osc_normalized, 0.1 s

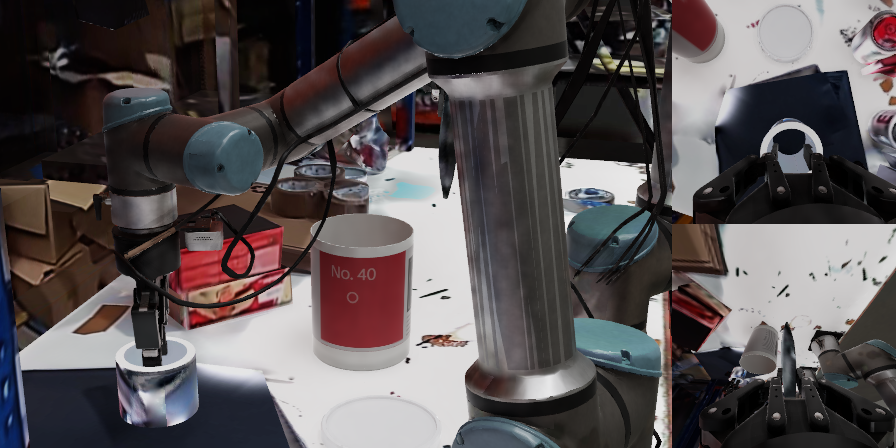R 256 -403 330, -8 64 -76, -99 -13 0, 25. L 518 128 120, -1 0 -100, -32 95 1, 45. Camera 6 1125 670, 26 -91 -33, -96 -27 0

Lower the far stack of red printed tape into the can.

[0.000, 0.000, 0.000, 0.000, 0.000, 0.000, 1.00, 0.000, 0.000, 0.000, -0.006, -0.002, 0.000, -0.93]
